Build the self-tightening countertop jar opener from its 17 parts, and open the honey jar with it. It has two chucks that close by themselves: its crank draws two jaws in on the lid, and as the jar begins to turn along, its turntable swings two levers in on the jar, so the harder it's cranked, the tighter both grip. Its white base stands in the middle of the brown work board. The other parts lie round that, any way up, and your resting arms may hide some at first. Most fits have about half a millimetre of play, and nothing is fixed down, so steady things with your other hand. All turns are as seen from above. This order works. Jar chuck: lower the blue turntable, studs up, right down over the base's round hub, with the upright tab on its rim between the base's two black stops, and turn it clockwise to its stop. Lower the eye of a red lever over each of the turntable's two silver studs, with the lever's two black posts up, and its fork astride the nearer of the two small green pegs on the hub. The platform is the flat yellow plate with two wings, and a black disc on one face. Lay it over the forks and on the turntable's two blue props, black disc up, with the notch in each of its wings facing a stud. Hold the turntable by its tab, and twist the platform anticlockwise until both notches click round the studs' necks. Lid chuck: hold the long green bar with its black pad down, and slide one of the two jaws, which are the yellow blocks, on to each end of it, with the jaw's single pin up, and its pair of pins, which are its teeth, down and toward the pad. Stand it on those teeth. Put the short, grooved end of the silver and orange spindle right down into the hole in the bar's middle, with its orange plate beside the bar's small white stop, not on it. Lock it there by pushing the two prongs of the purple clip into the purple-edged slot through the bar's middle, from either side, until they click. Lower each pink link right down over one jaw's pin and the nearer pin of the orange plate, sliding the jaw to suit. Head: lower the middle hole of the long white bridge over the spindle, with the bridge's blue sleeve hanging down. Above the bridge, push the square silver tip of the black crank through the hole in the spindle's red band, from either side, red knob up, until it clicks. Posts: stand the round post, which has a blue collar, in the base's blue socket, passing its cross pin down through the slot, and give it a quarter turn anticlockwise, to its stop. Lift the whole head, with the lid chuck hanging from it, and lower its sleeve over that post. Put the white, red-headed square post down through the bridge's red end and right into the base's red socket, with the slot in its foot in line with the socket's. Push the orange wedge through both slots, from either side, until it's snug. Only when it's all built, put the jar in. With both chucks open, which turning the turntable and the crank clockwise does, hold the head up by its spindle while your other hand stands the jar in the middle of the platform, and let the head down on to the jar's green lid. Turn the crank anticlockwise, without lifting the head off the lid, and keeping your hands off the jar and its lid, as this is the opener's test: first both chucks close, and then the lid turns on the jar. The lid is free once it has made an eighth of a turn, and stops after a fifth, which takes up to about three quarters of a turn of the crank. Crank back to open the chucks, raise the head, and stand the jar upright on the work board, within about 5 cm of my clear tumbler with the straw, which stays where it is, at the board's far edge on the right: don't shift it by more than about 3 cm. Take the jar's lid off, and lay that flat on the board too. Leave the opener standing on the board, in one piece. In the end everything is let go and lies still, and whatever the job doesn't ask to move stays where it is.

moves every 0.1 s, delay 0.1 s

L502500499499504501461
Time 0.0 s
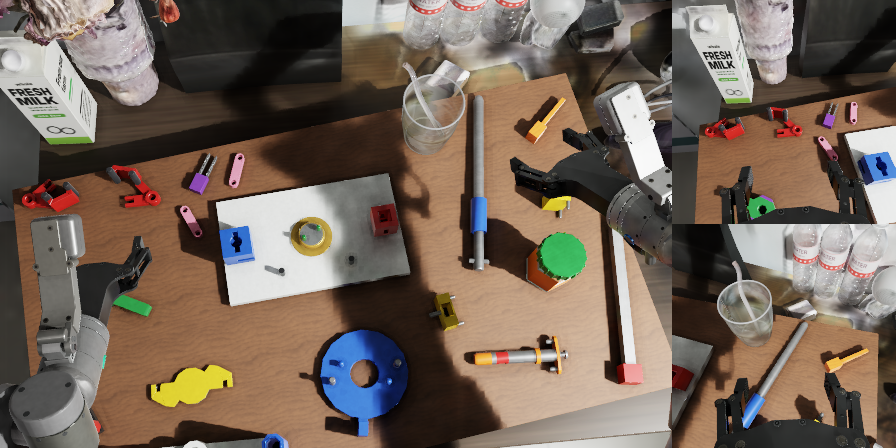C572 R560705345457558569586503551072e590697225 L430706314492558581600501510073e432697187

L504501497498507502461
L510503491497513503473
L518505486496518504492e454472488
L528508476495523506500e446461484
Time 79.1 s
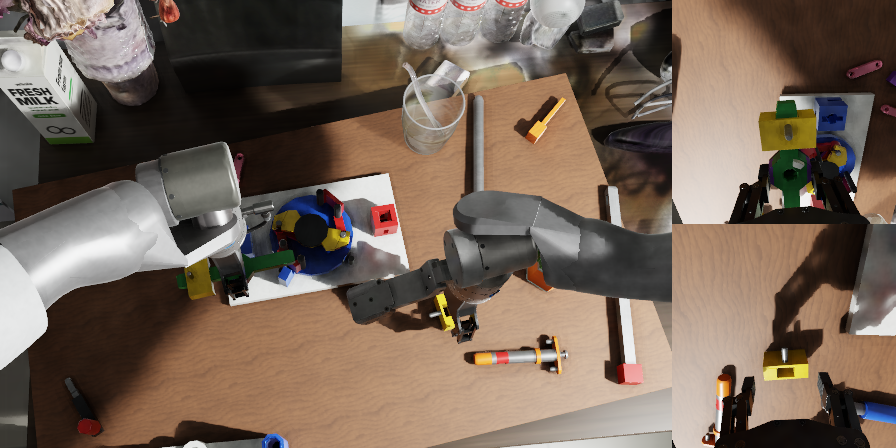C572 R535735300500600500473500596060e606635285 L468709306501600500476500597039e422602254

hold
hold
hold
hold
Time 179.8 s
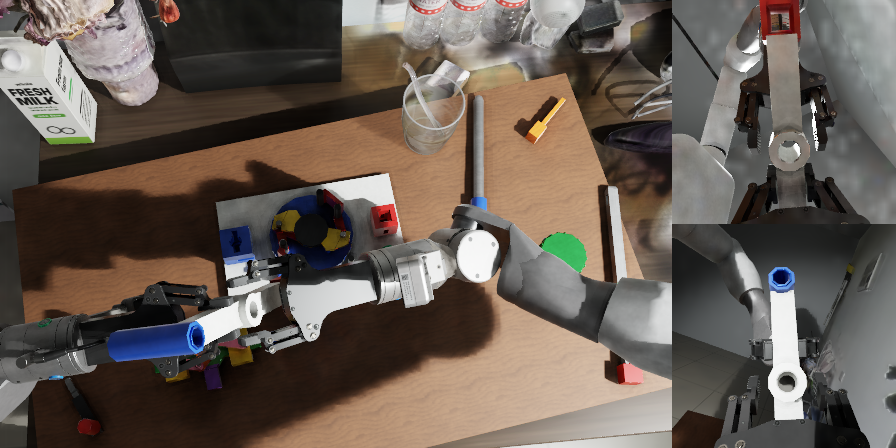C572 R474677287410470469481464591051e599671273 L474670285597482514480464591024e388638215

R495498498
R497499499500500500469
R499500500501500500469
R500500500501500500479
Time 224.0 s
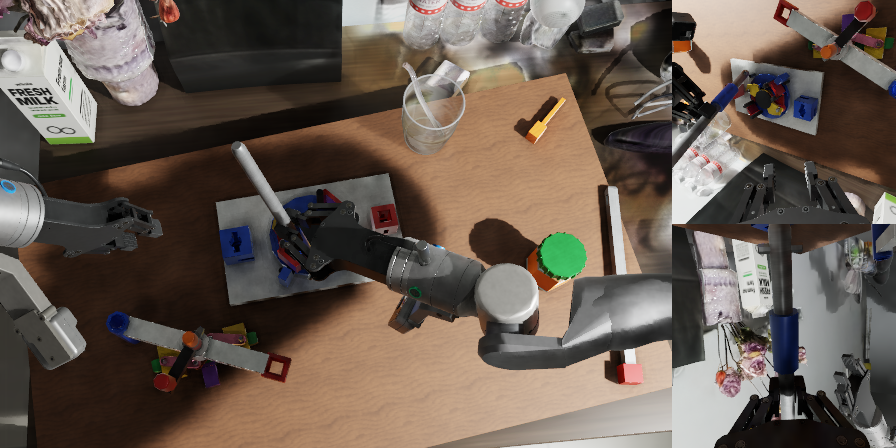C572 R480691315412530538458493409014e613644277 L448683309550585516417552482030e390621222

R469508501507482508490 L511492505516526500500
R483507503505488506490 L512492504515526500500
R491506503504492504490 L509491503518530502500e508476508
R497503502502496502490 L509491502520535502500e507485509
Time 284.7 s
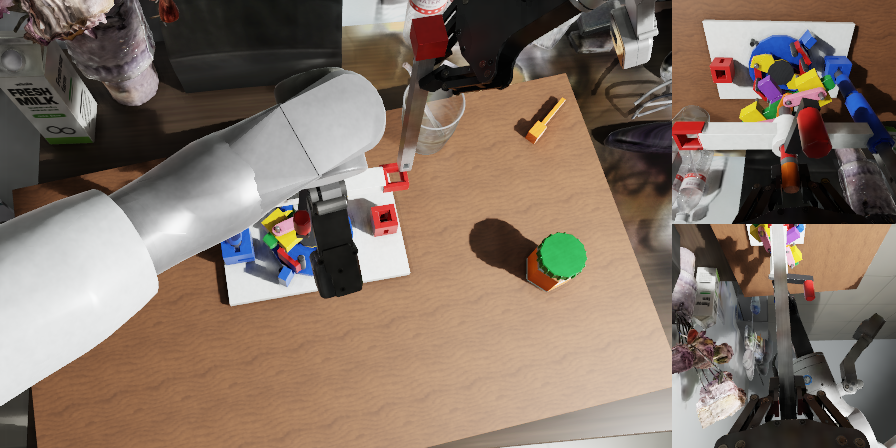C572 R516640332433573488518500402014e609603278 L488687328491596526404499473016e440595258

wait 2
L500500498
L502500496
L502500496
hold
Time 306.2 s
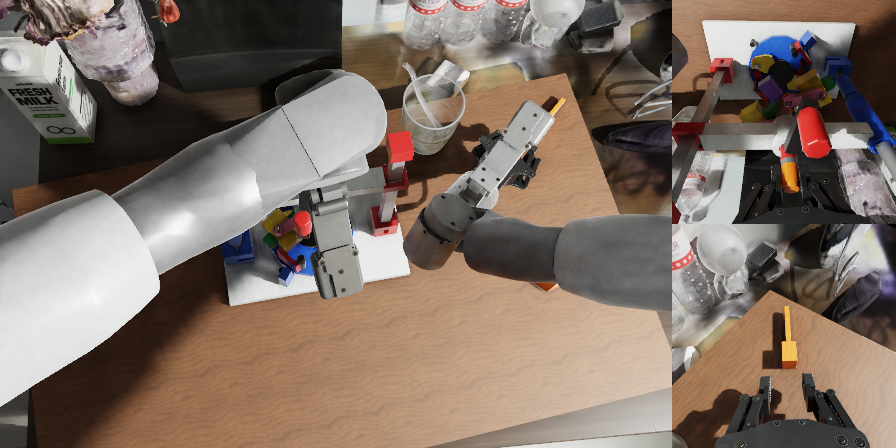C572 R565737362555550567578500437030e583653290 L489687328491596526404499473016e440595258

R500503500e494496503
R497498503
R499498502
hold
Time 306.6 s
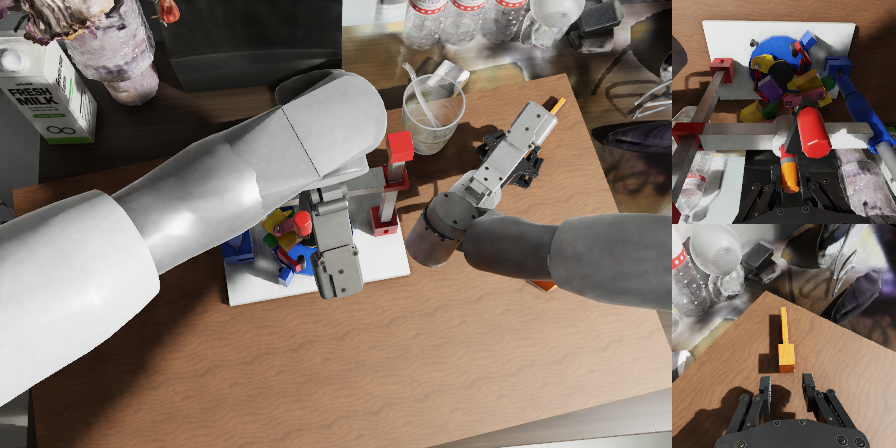C572 R566739363555550567577500436030e581653290 L489687328491596526404499473016e440595258

hold
hold
hold
R505503505
R509506509
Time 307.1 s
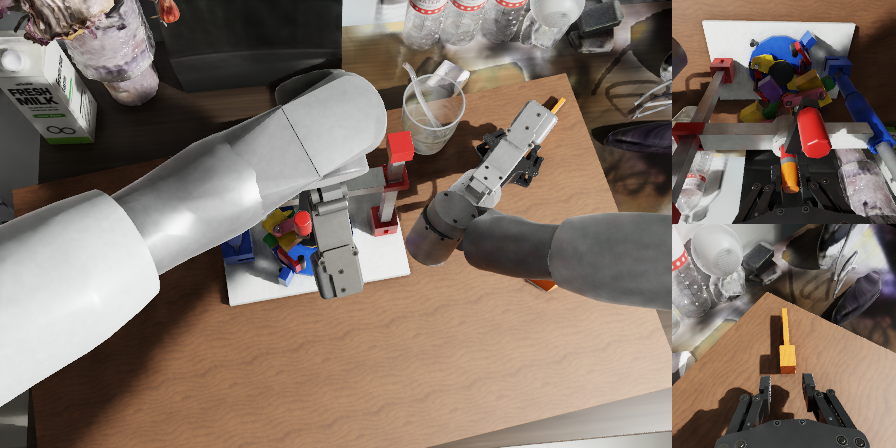C572 R566739364555550567577500437030e581653290 L489687328491596526404499473016e440595258

R512506509
R508504504
R506503503
R505504504e497499501
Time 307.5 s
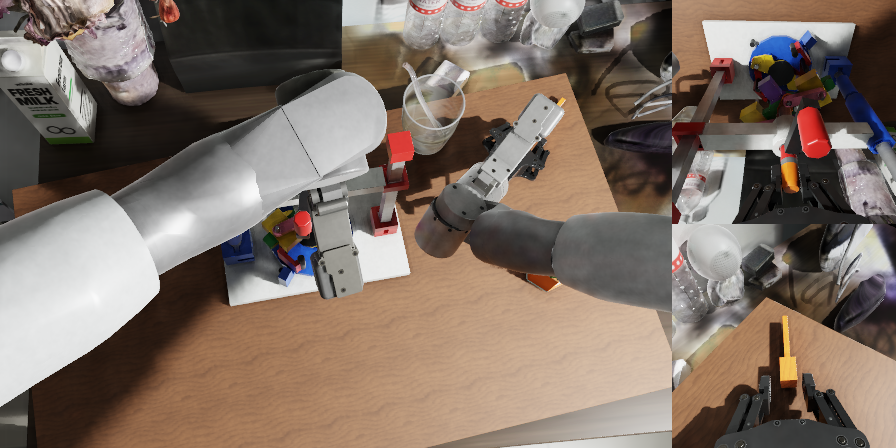C572 R569740367555549567577500437030e582654290 L489687328491596526404499473016e440595258

R506504504e497499501
R504502506
R502502504
R502503502
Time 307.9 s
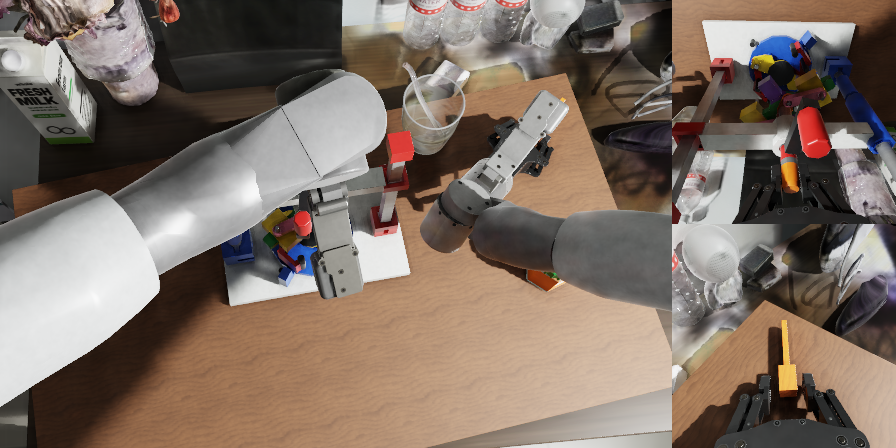C572 R571742368555549567577500436030e581654290 L489687328491596526404499473016e440595258

R502504503
R503504504
R501502502499501500476
R500501500499501500476
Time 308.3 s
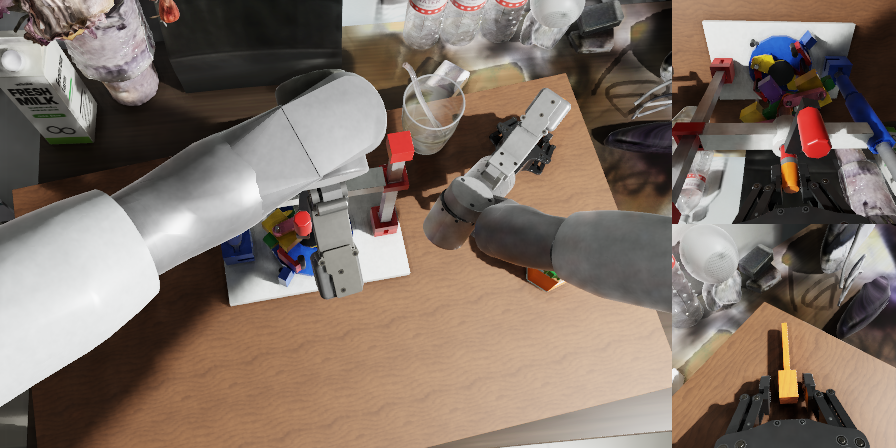C572 R572743370555549567577500436030e581655290 L489687328491596526404499473016e440595258

R499501500500500501485
R500500500500500501492
R500500499500500500492
R500500500500500500492
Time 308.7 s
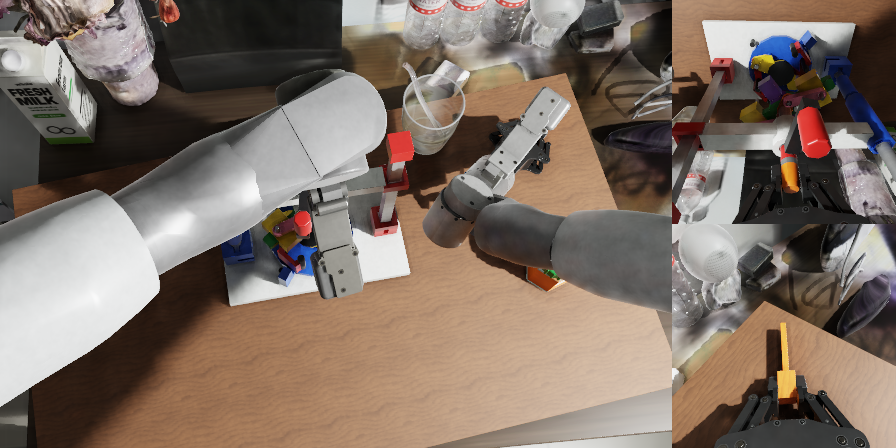C572 R572743370555550567577500436016e581655290 L489687328491596526404499473016e440595258

hold
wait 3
R500493500
R500485500
R498478498497495501490
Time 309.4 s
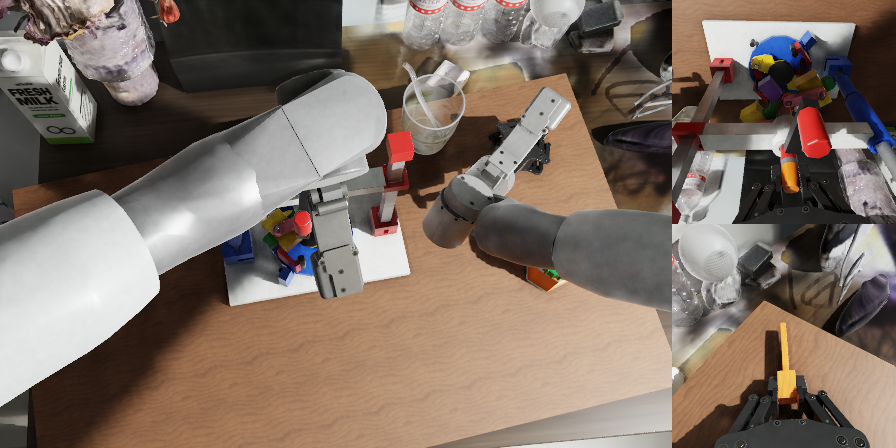C572 R572741369555550566577500436016e582653290 L489687328491596526404499473016e440595258

R495477496493489501490
R486480484490482503490
R476483473488476505490
R468488461488474507490
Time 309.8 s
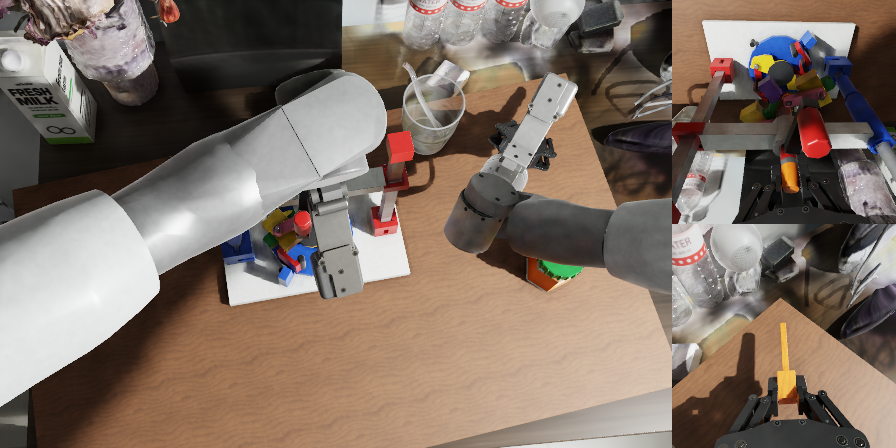C572 R567734364540560570588496453016e594643289 L489687328491596526404499473016e440595258

R464490457491475508490
R461494453494477508490
R460496451496480508490
R460498450499482507490e517506486
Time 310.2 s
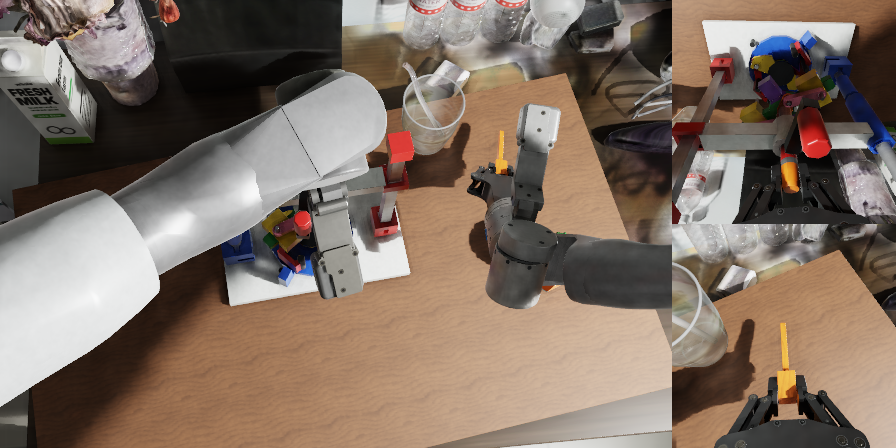C572 R552731346507570571599502487016e608635284 L489687328491596526404499473016e440595258

R460499451502484506490e512513489
R460505448503488505490
R458505449505490504490
R456509448508491501490
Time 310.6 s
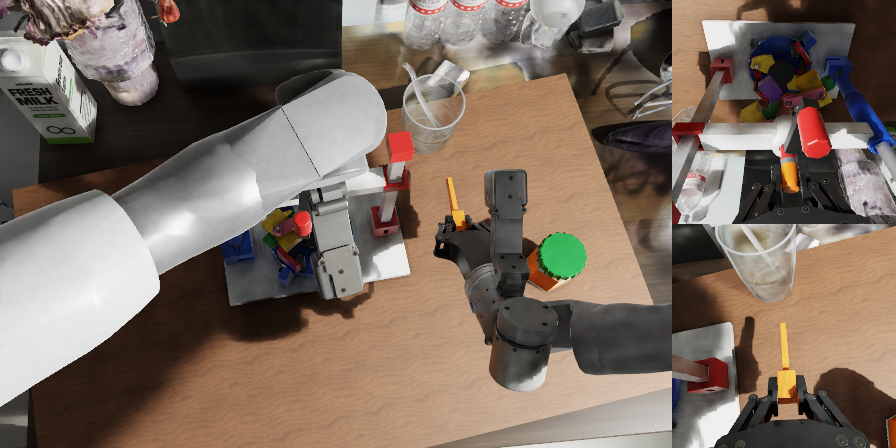C572 R536729327487566574599510508016e610641281 L489687328491596526404499473016e440595258

R456511449511493498490e459547512
R461517459511495495490e503605439
R470521472511499493490
R497524492508505492490e514590405
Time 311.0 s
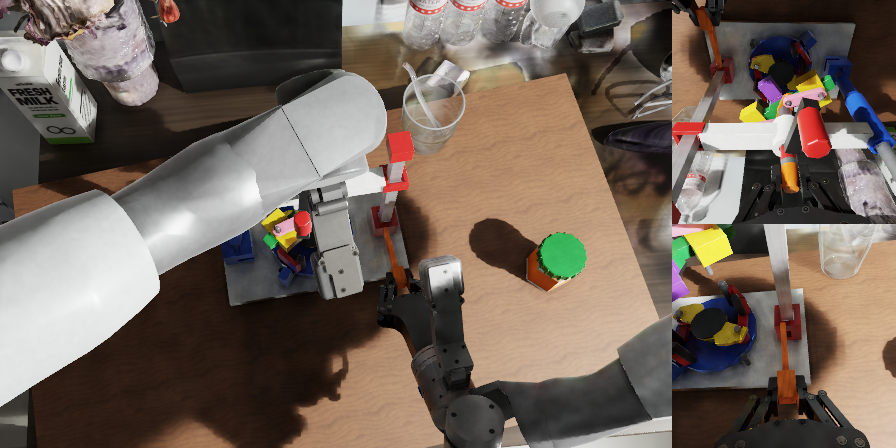C572 R516730311476553582597508523016e600660278 L489687328491596526404499473016e440595258

R511529502505507491490e504559429
R515525501500506495490e501527462
R507511498498503499490
hold
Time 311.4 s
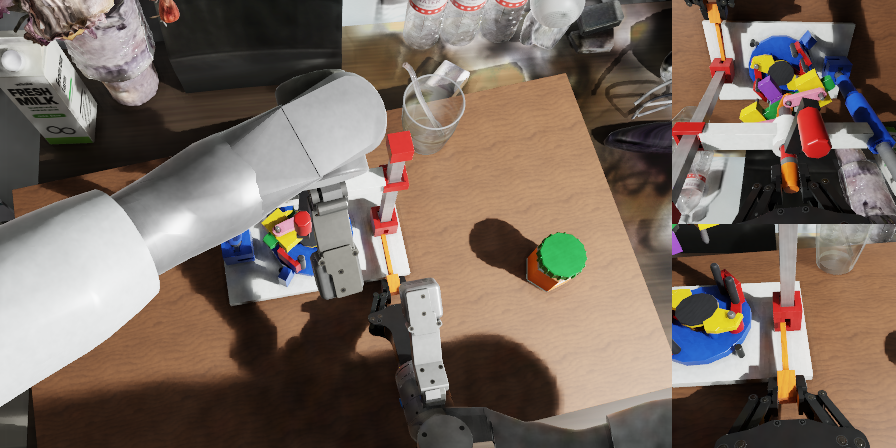C572 R517737311484549586598500518016e604681257 L489687328491596526404499473016e440595258

hold
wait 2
R502501501500496500490
R504501502500493500490
R508501503500493499490
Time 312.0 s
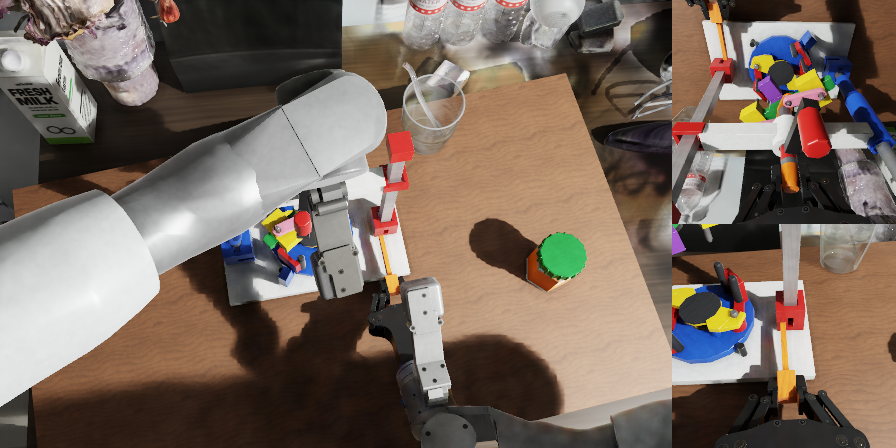C572 R517738311481549585598501521016e606680257 L489687328491596526404499473016e440595258

R506500503500492499490e518490491
R506501503500491499490e519490490
R509502502500493500490
R508501503500493500490
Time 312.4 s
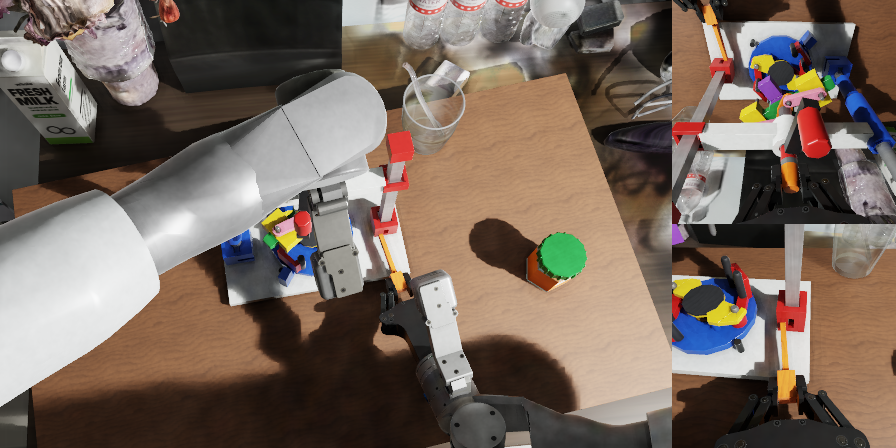C572 R519738312471550582594500533016e612675255 L489687328491596526404499473016e440595258

R507500503500492500490
R507500503500492500490
R507501503500492499490
R507501503501492499490
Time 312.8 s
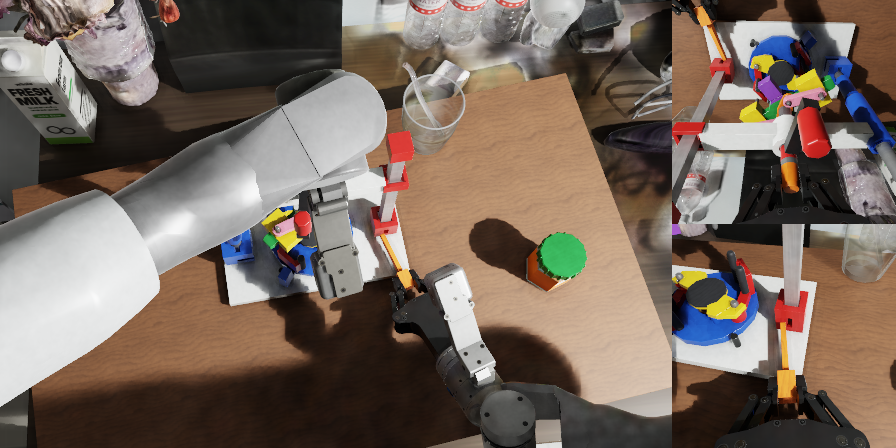C572 R521738312461550578590501544016e618669255 L489687328491596526404499473016e440595258

R507501503501493500490
R506501504500496500490
R504500505
R502500504
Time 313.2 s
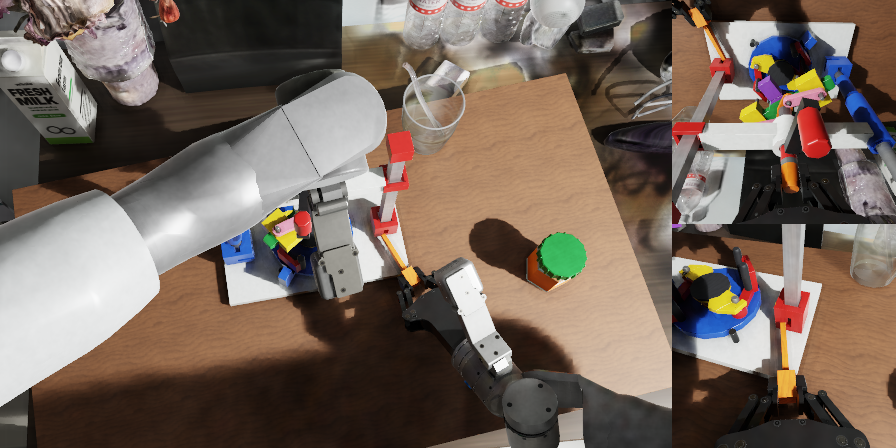C572 R522739313455550574586501551016e621665255 L489687328491596526404499473016e440595258

R501500504
R501500503501502499490
R501499502501504499490
R499500500500507500490
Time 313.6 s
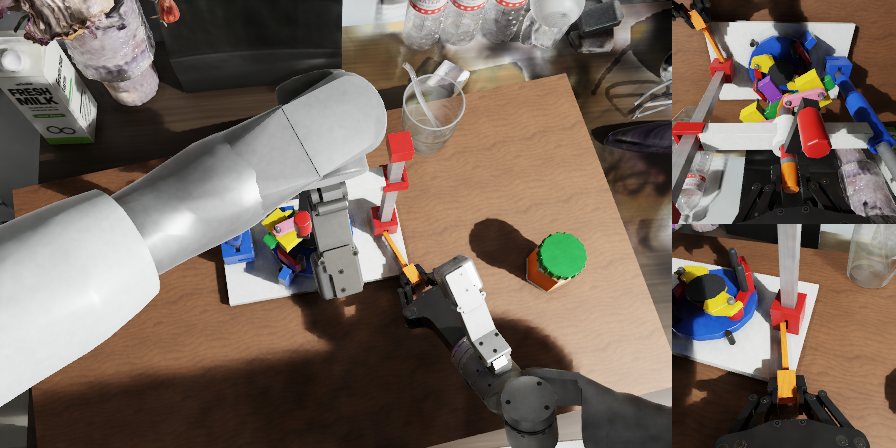C572 R523739314457550575587500550016e620666255 L489687328491596526404499473016e440595258

R497499499500509500490
R495499498500510500490
R495500499500510500490
R495500500500509501490e486519493
